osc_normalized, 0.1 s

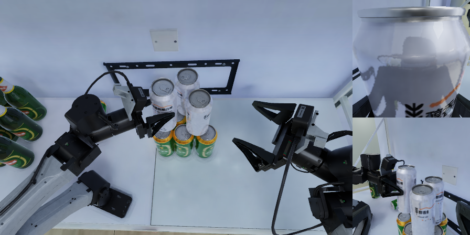R 239 -45 366, 17 98 9, 99 -17 -2, 98. L 254 163 296, 73 -68 -9, -68 -73 4, 66. Camera -1 3 787, 42 21 -88, 37 -93 -5

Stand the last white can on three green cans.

[0.000, 0.000, 0.000, 0.000, 0.000, 0.000, -1.00, 0.008, -0.004, -0.035, 0.003, 0.008, 0.003, 0.49]
